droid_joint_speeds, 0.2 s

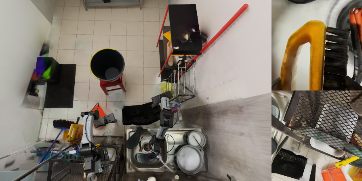R joints -13 78 98 -83 -7 -12, 280 -355 309, 47 1 -89, 0 -100 -1, 98. L joints -32 129 74 -15 -5 10, 399 79 -66, 34 -11 -93, -63 -76 -14, 64. Camera 119 -26 1382, -20 8 -98, 37 93 0

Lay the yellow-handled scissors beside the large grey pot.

[0.00, 0.00, 0.00, 0.00, 0.00, 0.00, 0.00, 0.08, -0.80, -0.20, -0.49, 0.04, -0.17, 0.40]
